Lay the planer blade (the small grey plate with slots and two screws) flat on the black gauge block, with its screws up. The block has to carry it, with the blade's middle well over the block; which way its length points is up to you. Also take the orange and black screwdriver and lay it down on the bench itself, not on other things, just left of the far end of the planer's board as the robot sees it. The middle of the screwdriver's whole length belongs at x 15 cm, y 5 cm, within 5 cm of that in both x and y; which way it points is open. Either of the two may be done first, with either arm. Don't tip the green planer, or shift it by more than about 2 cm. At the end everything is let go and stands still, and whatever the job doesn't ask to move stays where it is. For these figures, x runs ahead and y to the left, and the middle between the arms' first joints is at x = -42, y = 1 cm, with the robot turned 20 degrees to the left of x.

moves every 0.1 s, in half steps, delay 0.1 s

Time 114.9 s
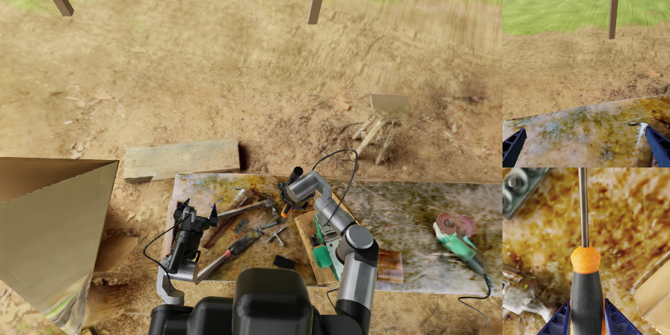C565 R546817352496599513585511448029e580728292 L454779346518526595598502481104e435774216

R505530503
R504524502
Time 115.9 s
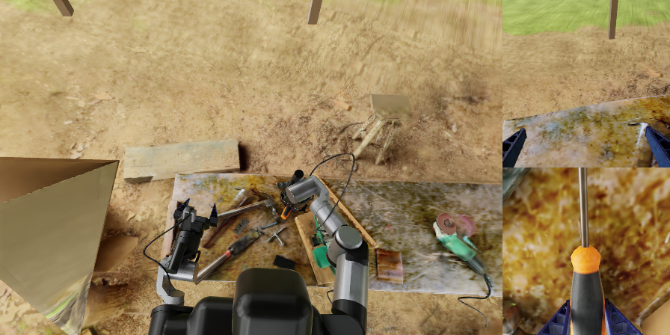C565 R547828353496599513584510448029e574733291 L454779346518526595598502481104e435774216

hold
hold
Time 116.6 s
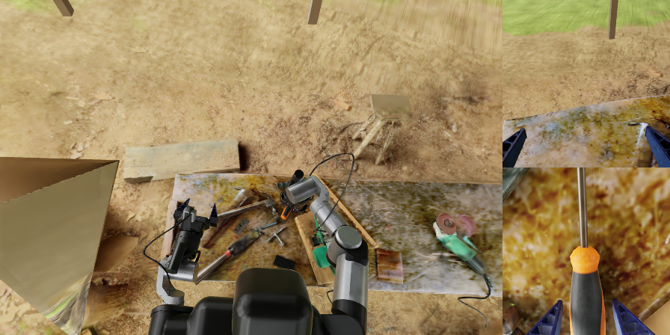C565 R547828353496599513585510448043e574734291 L454779346518526595598502481104e435774216

hold
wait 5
R501470498 L515516492489506504460
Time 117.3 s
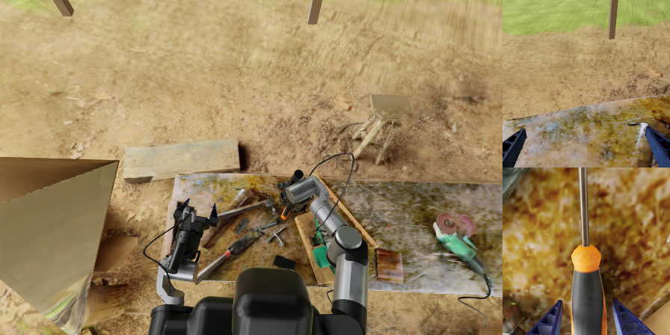C565 R546828353496599513585510448043e574733291 L454779346518526595598502481104e435774216

R502440496 L530532483481512509460
R503436499 L534526485482512509460
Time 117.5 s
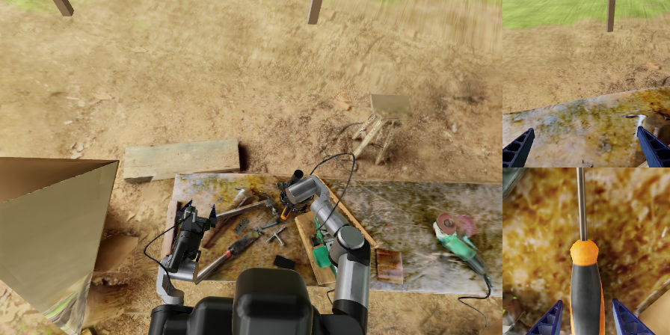C565 R547827352496599512585510448043e575733291 L454781346518530594598502480090e434774217

R497436496 L534526485482512509478e456494528
R498430495 L536530484480514510491e448492535
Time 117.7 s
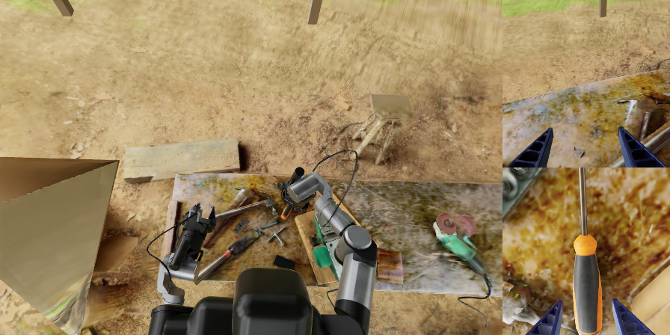C565 R547820352496599513585510448043e579729292 L458785344521537590597504476058e433774219

R498432499 L534530485480514510500
R497464501 L542532482478514510500
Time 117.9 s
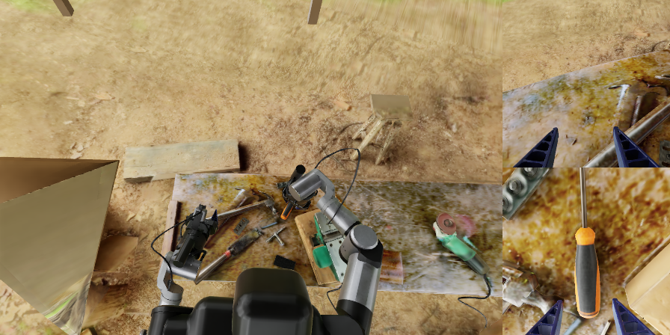C565 R547813352496599513585510448043e582726292 L461788342524545586595506471049e427773222

R497490501 L546540477473516511500
L551546475470518512500e486498564
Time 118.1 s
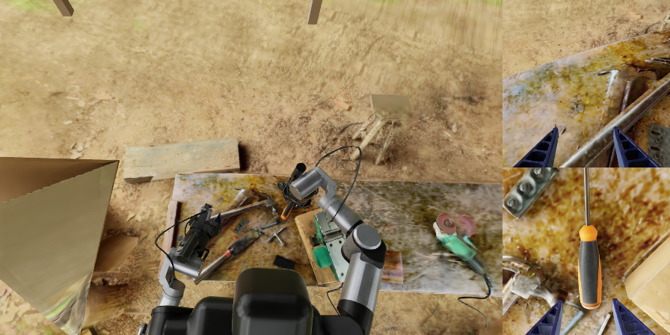C565 R547809352496599513585510448044e584724292 L465792340526553581594506466049e426773226

L549546476471520515500e490496568
L549546476471520515500
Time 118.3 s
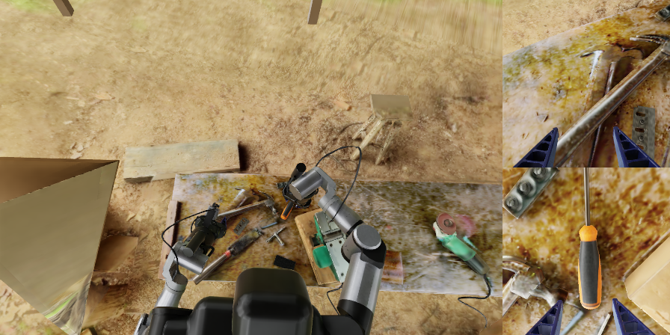C565 R547809352496599513585510448044e584724292 L470797337528563572591506459049e425773233

L549546476470518512500
L545542479473516511500
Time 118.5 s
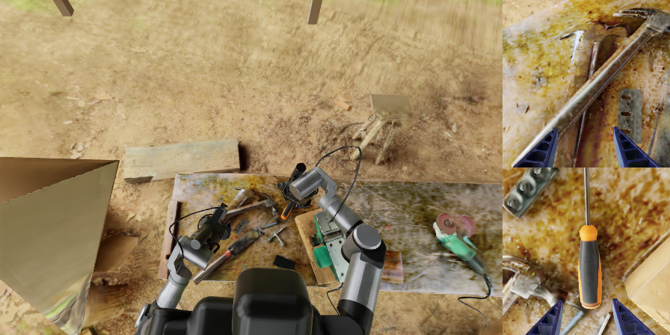C565 R547809352496599513585510448044e584724292 L476803334530574560587505451049e426773241

L539534483477514511500
L531528486482512509500
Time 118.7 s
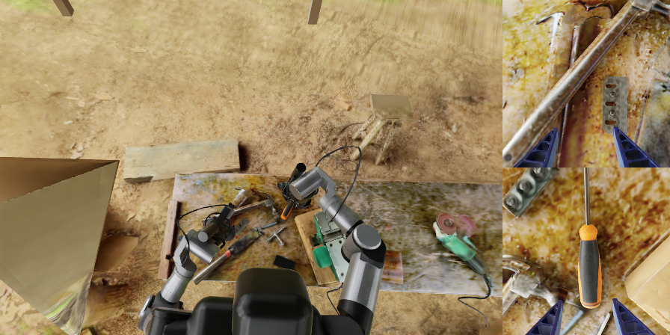C565 R547809352496599513585510448044e584724292 L480807331529581551584504446049e428773247

L519516491491508505500
L515514492492506503500e494490526
